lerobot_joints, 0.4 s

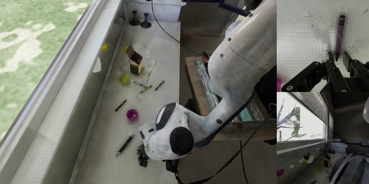R joints 50 30 -14 -123 -27 160 83, 500 338 17, 30 -11 -95, 33 94 0, 25. Camera 517 452 721, -3 -52 -85, -100 6 0
{"j1.pos": 49.8, "j2.pos": 29.8, "j3.pos": -13.8, "j4.pos": -123.1, "j5.pos": -26.7, "j6.pos": 160.2, "j7.pos": 83.0, "grip.pos": 28}

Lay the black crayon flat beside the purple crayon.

{"j1.pos": 49.7, "j2.pos": 29.3, "j3.pos": -13.7, "j4.pos": -123.6, "j5.pos": -26.7, "j6.pos": 160.0, "j7.pos": 82.7, "grip.pos": 28}
